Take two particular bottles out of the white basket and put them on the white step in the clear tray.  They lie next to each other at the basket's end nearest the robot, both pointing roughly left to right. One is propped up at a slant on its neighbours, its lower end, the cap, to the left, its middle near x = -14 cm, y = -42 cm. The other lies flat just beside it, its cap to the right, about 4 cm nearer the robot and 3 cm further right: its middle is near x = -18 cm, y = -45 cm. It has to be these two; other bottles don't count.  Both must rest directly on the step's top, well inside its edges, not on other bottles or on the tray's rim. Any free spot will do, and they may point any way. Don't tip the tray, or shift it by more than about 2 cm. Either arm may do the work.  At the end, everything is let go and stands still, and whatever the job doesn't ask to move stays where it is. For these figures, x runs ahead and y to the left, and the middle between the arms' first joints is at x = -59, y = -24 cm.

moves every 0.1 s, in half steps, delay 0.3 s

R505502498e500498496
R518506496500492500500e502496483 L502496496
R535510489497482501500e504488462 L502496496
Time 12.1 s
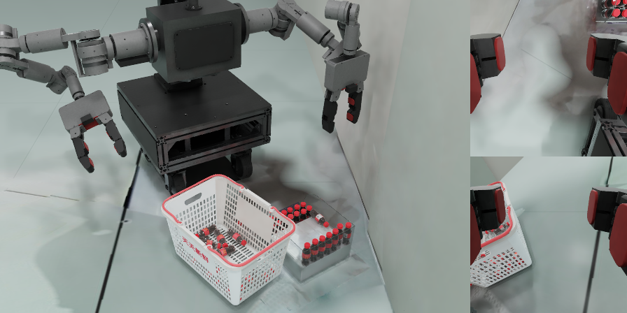C534 R384745613542538418410531468106e297668660 L606743669501600502413502452106e617679714

R553516484497474501500e508482445
R565522482499468502500e512476432
R576524478497464505500e518470420
R585528478496458507500e527466413
R592530477497454510500e536454406
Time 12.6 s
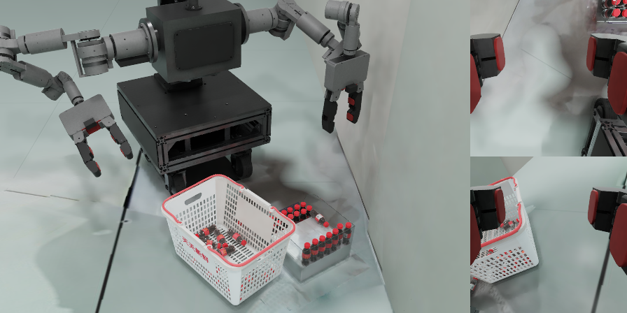C534 R393747609553537424415530456106e298666652 L606743670501600502413502451106e617679714

R594532478498452513500e549446404
R594534483496452516500e559440407
R591530475492452521500e569430414
R592532482494452524500e583422417
R589528485494454529500e597412428
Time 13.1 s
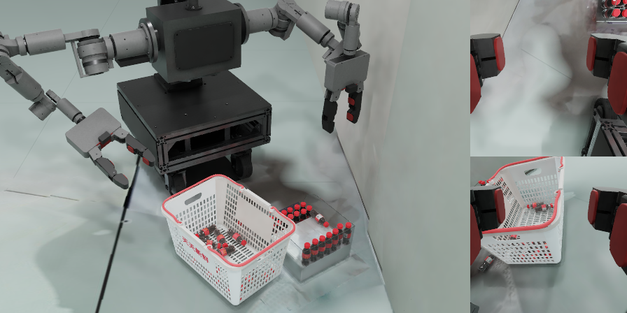C534 R416754603575541448436523427106e308654629 L606743669501600502413502451106e617679714

R584520485491456531500e605408444
R581514487490458533500e611408458
R573512490489462535500e616408474
R569506492486466536500e617414490
R562502498485470535500e617418504
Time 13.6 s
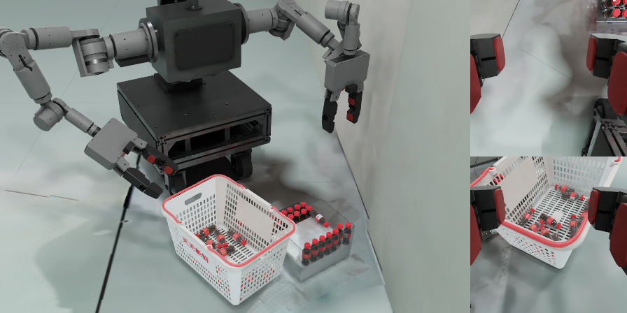C534 R440760599579557477468507406106e330633612 L606743669501600502413502451106e617679714

R554498505483474534500e616424519
R545496509481476533500e611432529
R537494512480480530500e602440538
R529494513481482528500e594450545
R521496515482486527500e584458547
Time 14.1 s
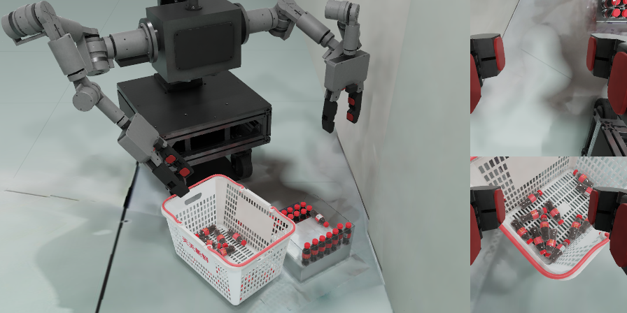C534 R457760599563577489496489401106e360612611 L606743669501600502413502451106e617679714

R515494514482488522500e575466547
R509494513486490520500e556476540
R506496510488494514500e543484531
R505498507490496511500e538488526
R502498501495500506500e518496509
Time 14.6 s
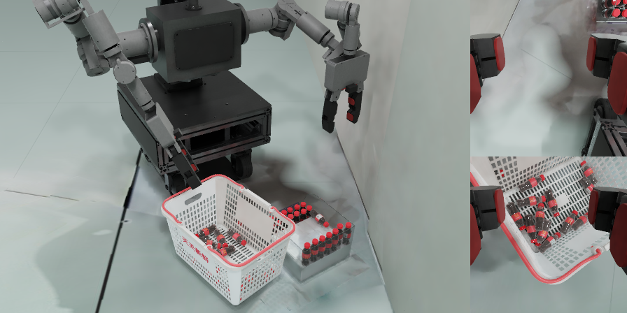C534 R464759604546587484513475404106e381600622 L606743669501600502413502451106e617679714

Re497504487
Re489508481
Re490508479
R501500494e494508481
R499500493e497506485
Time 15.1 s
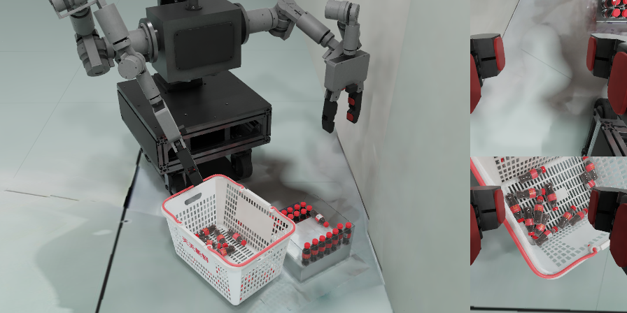C534 R464758606540589480519471406106e389597629 L606743669501600502413502451106e617679714

R496500495
R491504500
R493504501
R496502500
hold
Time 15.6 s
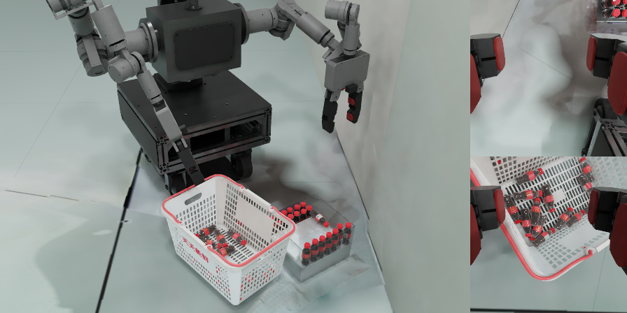C534 R465757605540589479518470406106e387597628 L606743669501600502413502451106e617679714

hold
hold
hold
hold
R502502501e502502496
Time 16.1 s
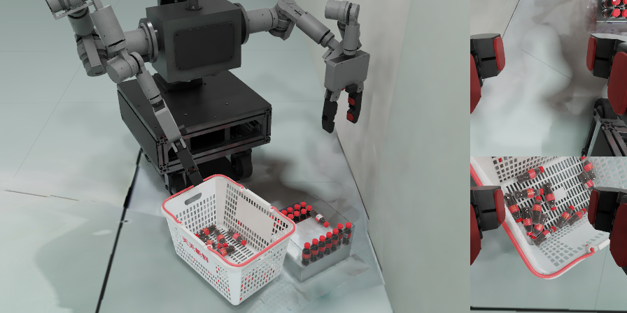C534 R464758605540589480518470406106e387598628 L606743669501600502413502451106e617679714

R510508498502498501500e507506490
R518514496504496502500e514514482
R528520494503492504500e520522474
R537528494504492505500e528530467
R547534492507492504500e531538457
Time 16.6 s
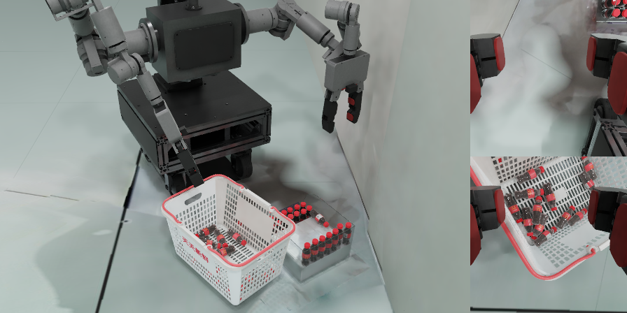C534 R466759604540590480518471406106e388599626 L606743669501600502413502451106e617679714

R551540492507492504500e532548451
R555544490509492505500e534556450
R556550488509492505500e535564448
R559552490511496505500e537572449
R557556489512498506500e540578453
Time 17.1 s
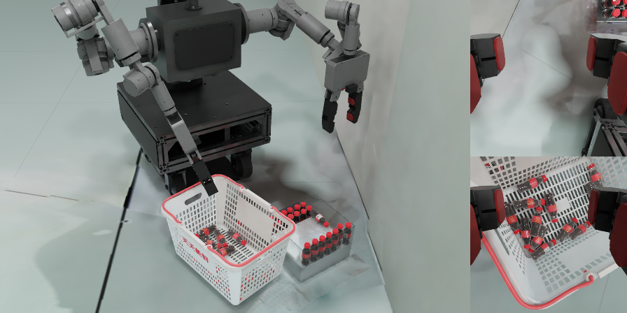C534 R477766601538592487525476406106e395608617 L606743669501600502413502451106e617679714

R553560484512502506500e535584457
R543564486513506505500e533590461
R532568485512508506500e529592465
R523572485513512509500e528596472
R510576485515514510500e525598477
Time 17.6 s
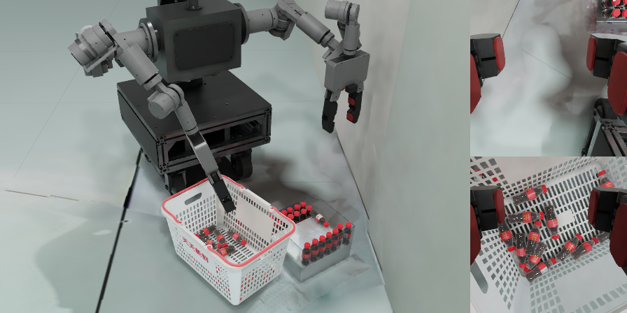C534 R492780596534594496527487405106e405628605 L606743669501600502413502451106e617679714

R493578487517516511500e520596483
R481578493517518511500e514592489
R470578498516520513500e512586495
R462574503516520513500e512580499
R459568506514518512500e508570502
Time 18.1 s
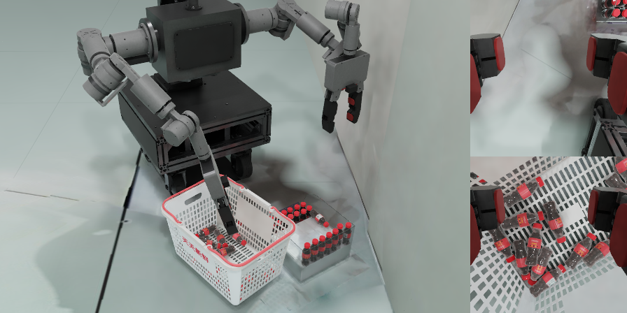C534 R494799589526596504514500401106e411652598 L606743669501600502413502451106e617679714

R457560510512516511500e504562505
R462548512511514510500e504550505
R471534512509510509500e504538506
R486520511507504504500e504524505
R497508510e502508501
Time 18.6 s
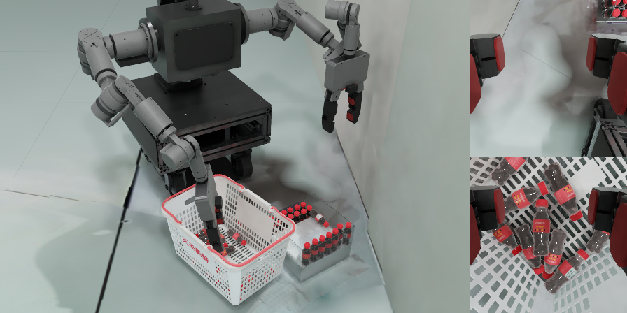C534 R484816589516598512496513401106e413669598 L606743669501600502413502451106e617679714

R504500506
R505498503
R505500503
R506500505
R503500504
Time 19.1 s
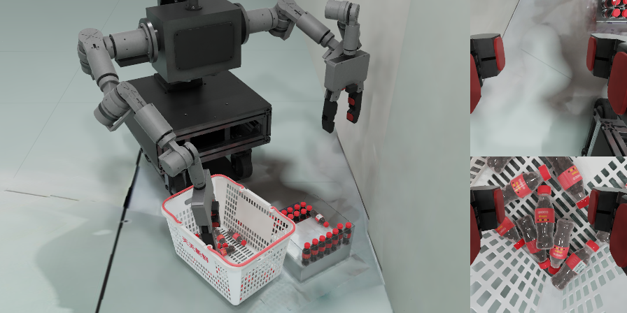C534 R480820590514598515492516402106e413674599 L606743669501600502413502451106e617679714

hold
hold
hold
hold
R496506503496502503483
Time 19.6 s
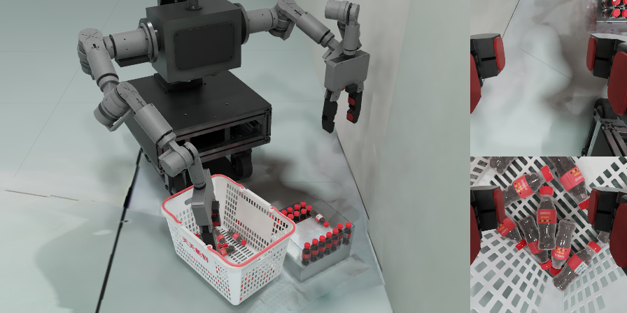C534 R480820591514598515493516402106e413674599 L606743669501600502413502451106e617679714

R495512506494504504483
R495514506492506503495
R494514504492506503481
R493514505491504504489
R493514505491504504484
R499518506496502503491
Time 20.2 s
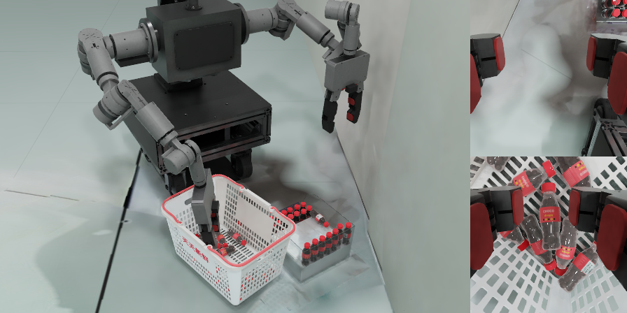C534 R479823593512599511489513401070e414673599 L606743669501600502413502451106e617679714

R502522501500500500507
R504524502
R501526503
R501520503500498500509
R501512503500496500495
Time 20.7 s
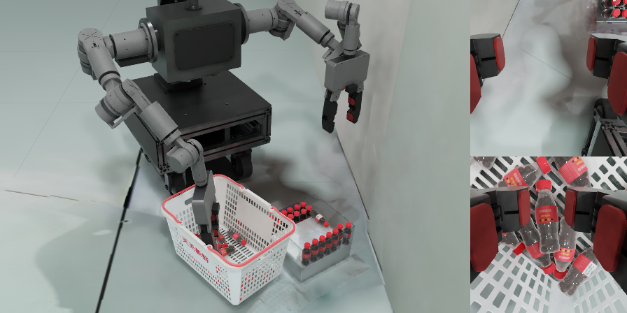C534 R479827592511599506486508401047e416673601 L606743669501600502413502451106e617679714

R498510504500496500508
R499510502
R499510502500496500500
R497510501500496500508
R497510501500496500500
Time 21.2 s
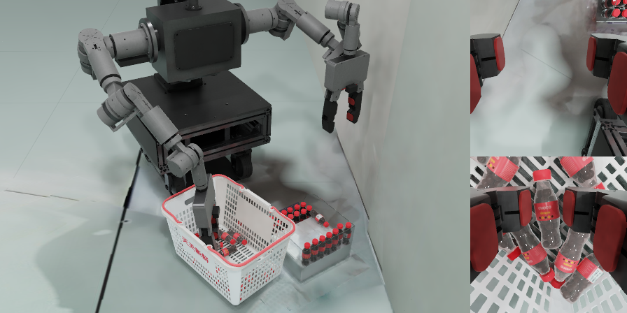C534 R479831593511599507489508401037e417677602 L606743669501600502413502451106e617679714

R499510502500496500500
R499508502500496500460
R499504502500498500463
R499502502499500502482
hold
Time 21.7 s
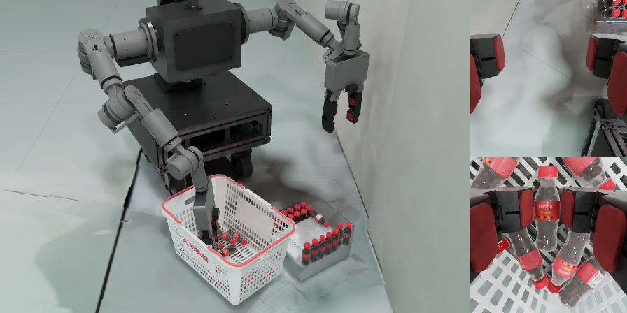C534 R479834593511599507492508401035e417679602 L606743669501600502413502451106e617679714

hold
R500502500
R499490497
R498478499
R498474499
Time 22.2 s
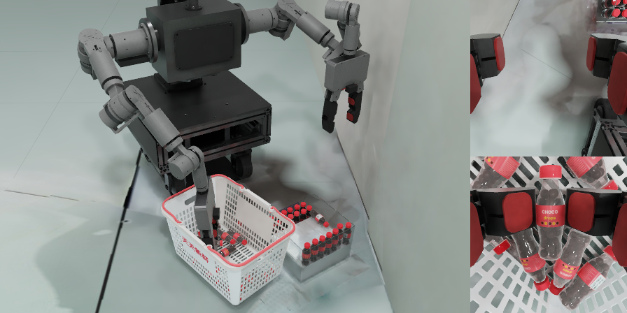C534 R479834594510599507492507401003e418679603 L606743669501600502413502451106e617679714

R500474496
R499474497
R499472497
R499484497
R499496497
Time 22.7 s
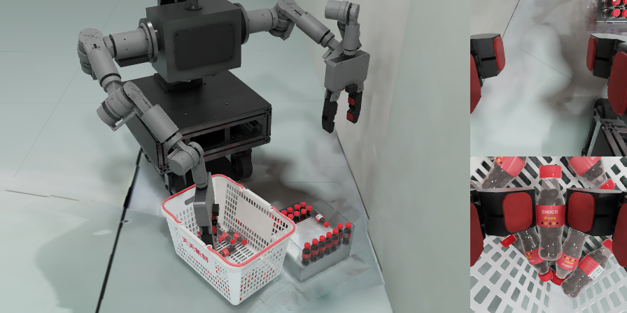C534 R479829594510599507493508401003e417675601 L606743669501600502413502451106e617679714

hold
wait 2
R503494499500504500498e498496499
R512480495503512499498e502486501
R524460492503524499498e507472504
R539436486504536497498e512458506
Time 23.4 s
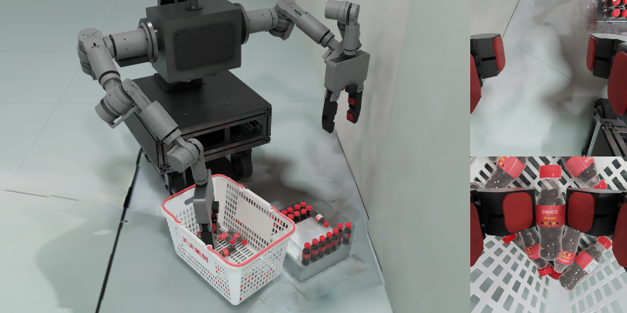C534 R478826593510599507492507401003e416671601 L606743669501600502413502451106e617679714

R549416482506544496498e515446510
R561400482508552497498e518440514
R573384485509558496498e520432519
R579370491511560492498e517422524
R583358495513562491498e515418528
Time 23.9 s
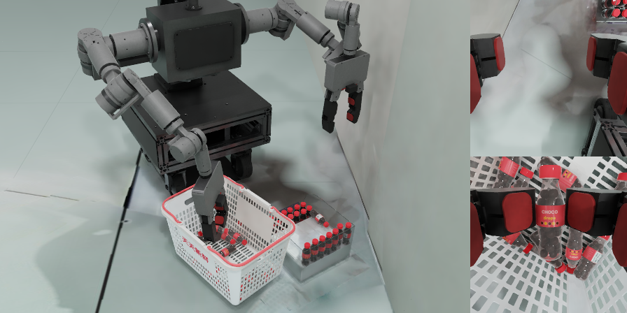C534 R486811590513599507463512408003e418662602 L606743669501600502413502451106e617679714

R589348501515564488498e512420533
R591344510516562486498e509420536
R588342513518558487498e509426540
R586344521519552485498e510434543
R580350527519548485498e505438543
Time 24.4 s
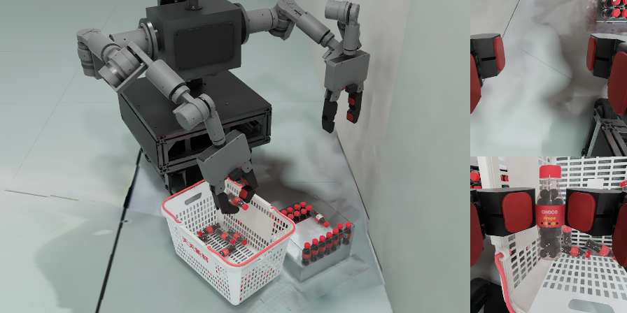C534 R508776588526596508421526444003e423643609 L606743669501600502413502451106e617679714

R570362531518542487498e504448540
R559378530517534488498e503458538
R548400529514526489498e503468533
R533426523511518492498e501476525
R520456514506510496498e500486513
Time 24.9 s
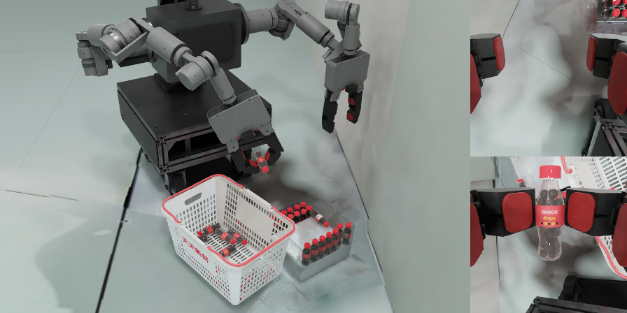C534 R528738594541591509410542489003e424627619 L606743669501600502413502451106e617679714

R508484506e500496504
hold
hold
hold
hold
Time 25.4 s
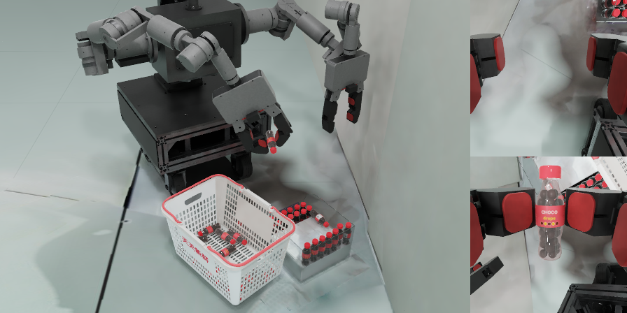C534 R534724598546588510411546502003e424622624 L606743669501600502413502451106e617680714

L479506489498502508500e498506499
L420520459493510528500e492524498
L347522418482518554500e484544496
L292504385471520575500e476564499
L272464362461516586500e468574502
L288418347452508590500e462580503
L336384347452498586500e461576507
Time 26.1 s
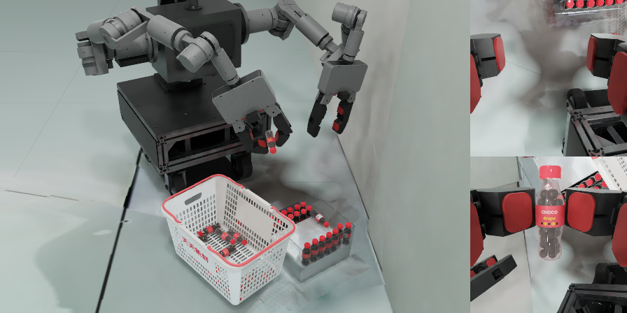C534 R534724598546588510411546502003e424622624 L584746657473596493412473461106e615686714

L398374361456488574500e461566510
L452388388464484558500e468554511
L485428432477488536500e480532508
L498474474493494514500e492512503
L498496495
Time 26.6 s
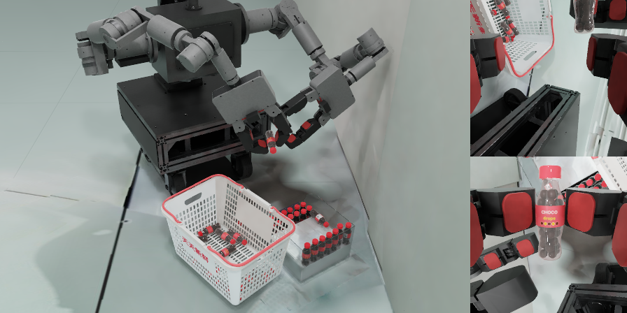C534 R534724598546588510411546502003e424622624 L543722620419545462456411488106e606703715

hold
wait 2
L492500494506510501500
L483502485513518502500
L486496488508512502500
L486496488508512502500
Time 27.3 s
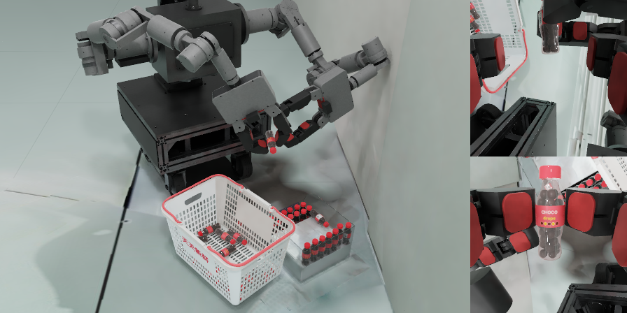C534 R534724598546588510411546502003e424622624 L542716614416534458467406491106e604704714

L481500484513518502500
L487494486507514499500
L483494494503506499490e486426470
L480502494500502500490e493508496
L479508494500500500496
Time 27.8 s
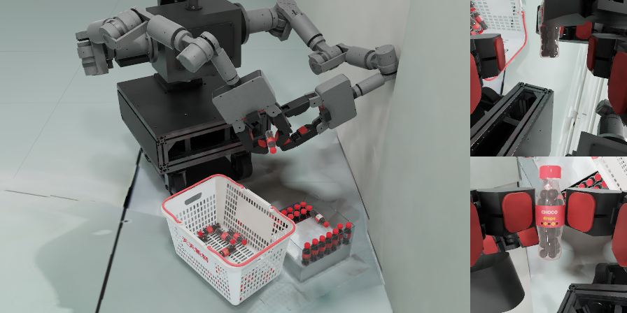C534 R534724598546588510411546502003e424622624 L538717610411535472467406486106e603683701

L479510496500500500487e498548508
L479510496e496540507
Re491498491 L479510494500500500489
Re491498491 L485508495500500500460
L492504498500500500460
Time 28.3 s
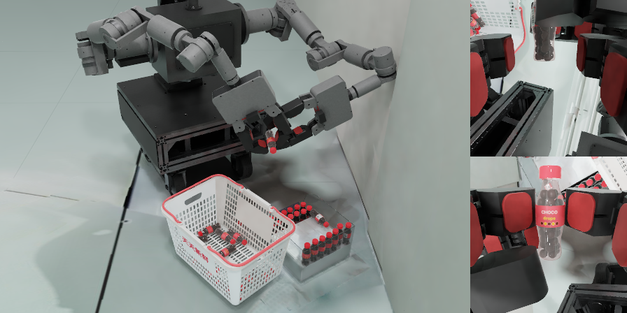C534 R534724598546588510411546502003e424622624 L533718609410536474467407487084e600679697

L498502499500500500460
L498500499500500500486
hold
hold
hold
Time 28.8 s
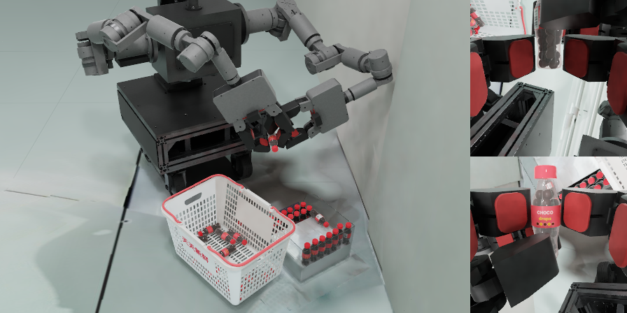C534 R535723599547588511412547503003e424622623 L530720608410536474467407486006e599682697

hold
R498500499500500500540
R498500499500500500540
R498496499500500500540
R499494502501500498540
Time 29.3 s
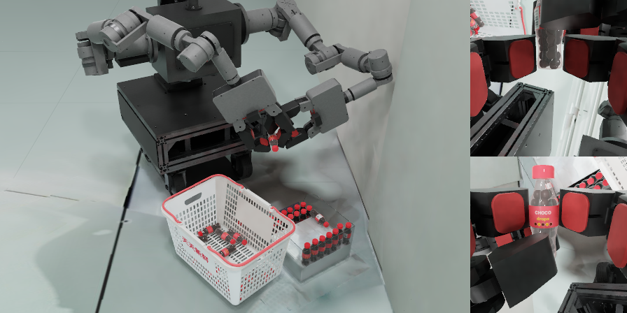C534 R535724599546588510411546503011e423622623 L530720608410536474467407486005e599682697

R496488500501500498540
R492484498500500500529
R494484499500500500514
R495486502
R496486500
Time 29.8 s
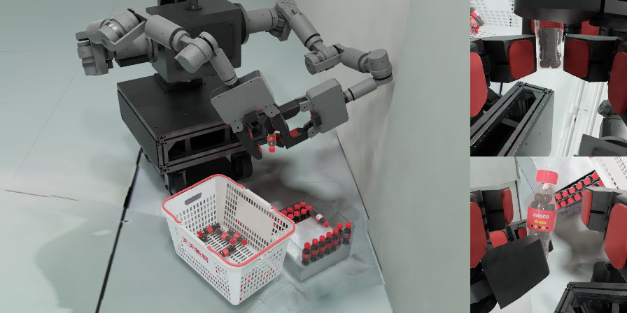C534 R533723598546588511411546502099e422621622 L530720608410536475467407486004e599682697

R496488500
R494490499
R496488498
R497490501
R497492501
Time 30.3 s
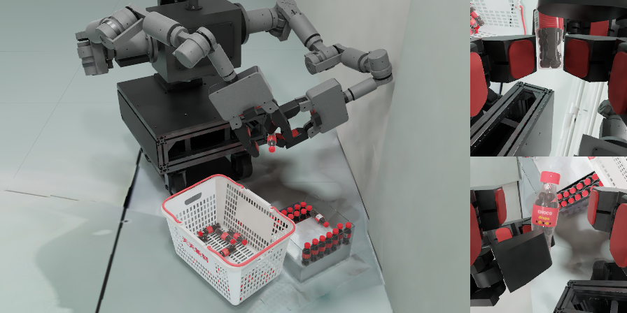C534 R531720598546588511411546502106e421620623 L530720608410536475467407486004e599682697

R496492498
R497492501
R497494501
R498494499e491498491
R498494499e491500491
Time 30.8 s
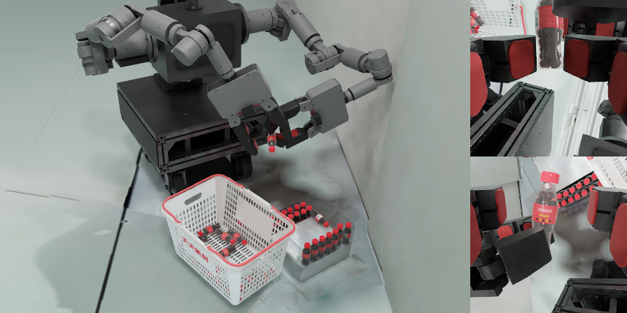C534 R530718598546588511411546502106e420619623 L530720608410536475467407486004e599682697

R498494499
R499496502
R499494502
R497494501
R497496501
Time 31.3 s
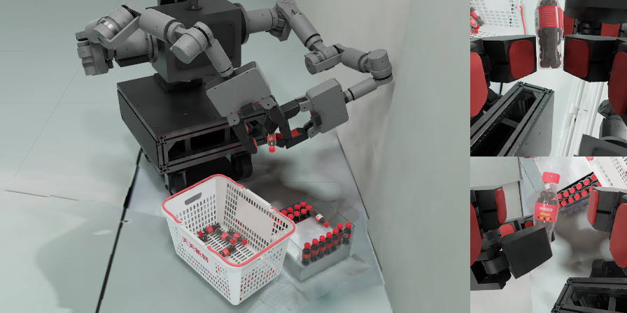C534 R530716598546588510411546502106e419618622 L530720608410536475467407486004e599682697

R500494500
R500494500
R498494499
R497496501
hold
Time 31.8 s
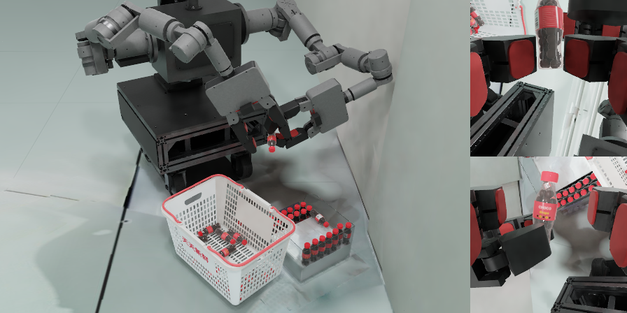C534 R529716598546588511411546502106e419618622 L530720608410536475467407486004e599682697

hold
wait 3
L499518502502500496497e497508501
L500566504512500486497e495512497
L507626513521500472497e488512494
L518676522526500457497e482522491
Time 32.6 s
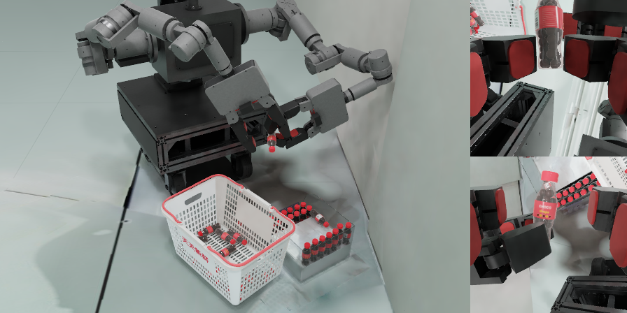C534 R529715598546588511411546502106e418617622 L530720608410536474466407486004e599683697

L536708532529500447497e474530489
L556720535528500440497e467530485
L576714532523502433497e463530485
L589690519514504429497e460532486
L595656499503506428497e457534487
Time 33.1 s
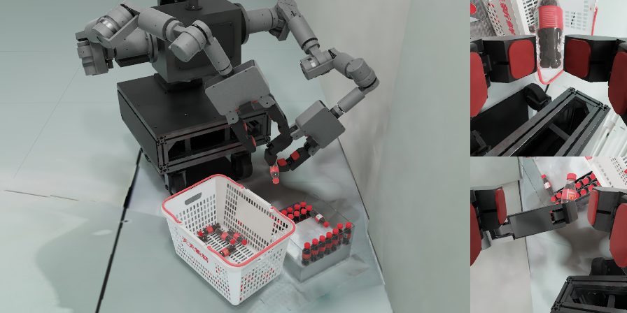C534 R529715598546588511411546502106e418617622 L536760613429569485437428469003e594687695

L584618476493510434497e456534489
L566580455485514441497e452530489
L541548438481516450497e454526490
L513524430478516460497e457520492
L493506434480516469497e464518495
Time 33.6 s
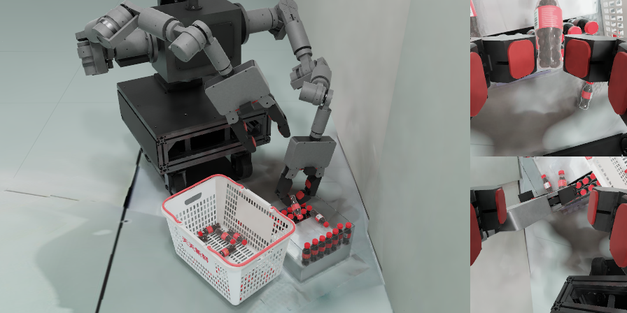C534 R529715598546588511411546502106e418617622 L558802613483598491407481470003e584694691

L483498449484514478497e472514497
L487496469488508487497e485508499
L495498488496504495497e497504501
hold
hold
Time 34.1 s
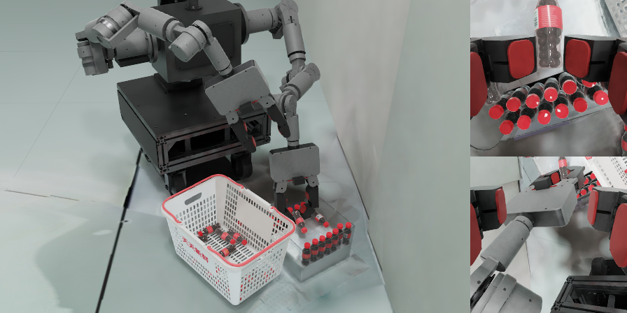C534 R529715598546588511411546502106e418617622 L559806598510596475402505483003e574699690

hold
hold
L500508496501500503497
L502516492502502505497
L501518489501502507497
L501518489501502507497e487516504
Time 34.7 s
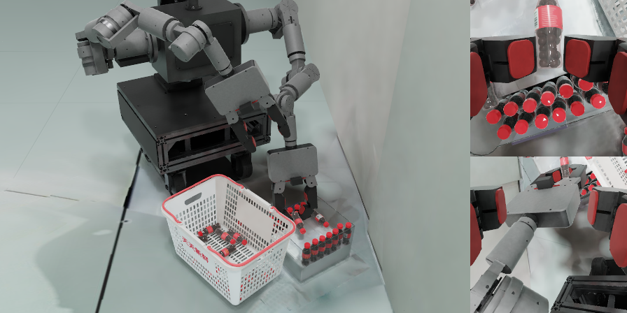C534 R529715598546588511411546502106e418617622 L559806597510596474401506485003e574700690

L500518491501502507497e483514503
L500518491501502507497
L502518492501502507497
L501518489502502505497
L501516489502502505497
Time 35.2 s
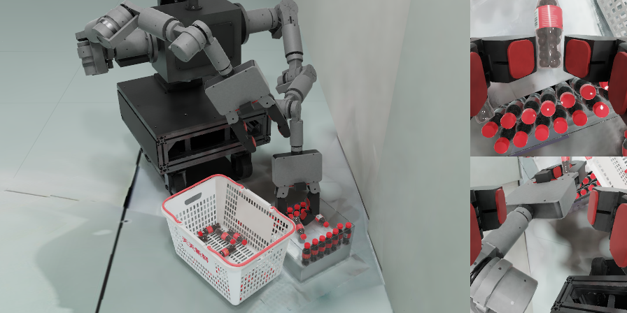C534 R529715598546588511411546502106e418617622 L560811595504597475401500486003e571700689

L497516487501502507497
L499516493
L497512496
L500510500
L500508500
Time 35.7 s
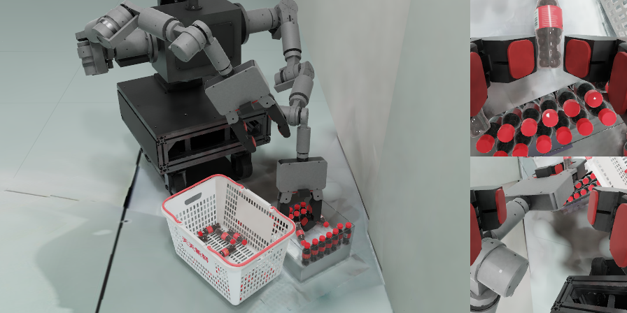C534 R529715598546588511411546502106e418617622 L561816593499597476401496488003e569696687

L500506500
hold
L498500499500500500540
L500500500500500500540
L500498500500500500533e507506504
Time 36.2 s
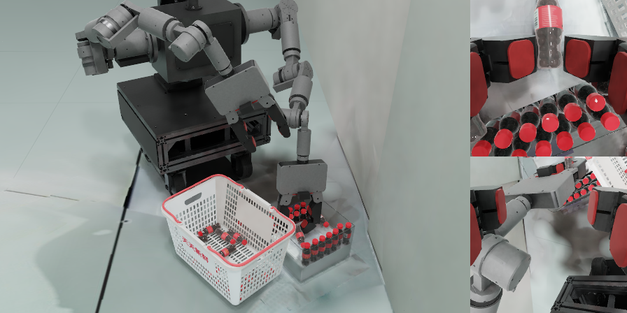C534 R529715598546588511411546502106e418617622 L560818593498597476401495488003e567695686

L500498500500500500510
hold
L500498500500500500506
L501488503e517508506
L500478504500500500505e522510509
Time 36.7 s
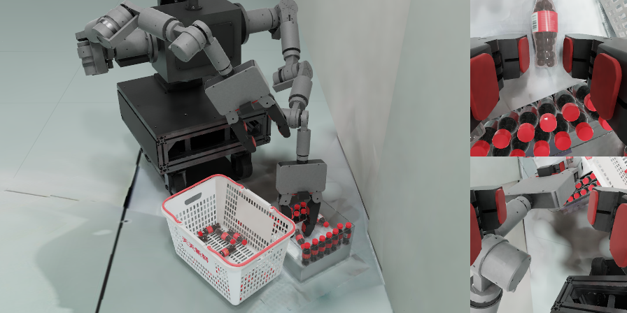C534 R529715598546588511411546502106e418617622 L560818593498597476401495488058e567695686

L502476505
L503476504
L506476505500500500511
L509478509
L511480510
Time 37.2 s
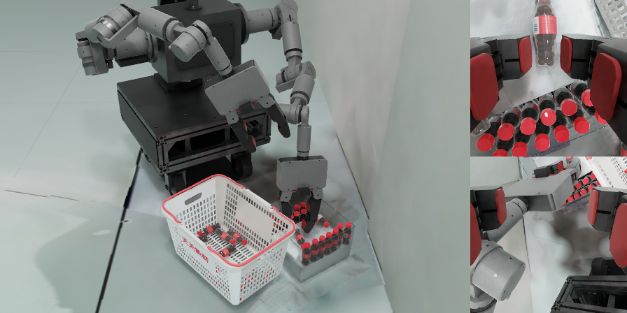C534 R529715598546588511411546502106e418617622 L560813593498597476401495488053e571696687

L511480510500500500506
L511478510500500500522
L511478510500500500531
L509478509500500500530
L511478510500500500523
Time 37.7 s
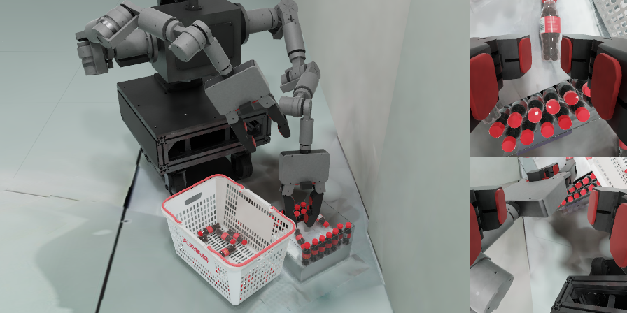C534 R529715598546588511411546502106e418617622 L562807595498597476401495488061e575698689

L506488505500500500508
L504496502
hold
hold
L498490504500494504500e509502505
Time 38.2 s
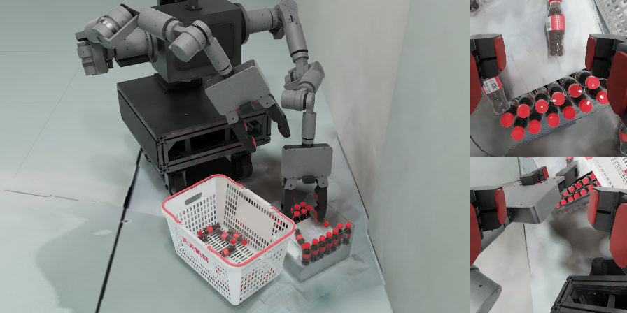C534 R529715598546588511411546502106e418617622 L564803596498597475401495489106e580698691

L495460513499484520500e536504518
L498418521497476537500e563506534
L509378522495472545500e579502547
L521356524493474541500e579498552
L527362523488482532500e568498548
L524408519491490518500e543500535
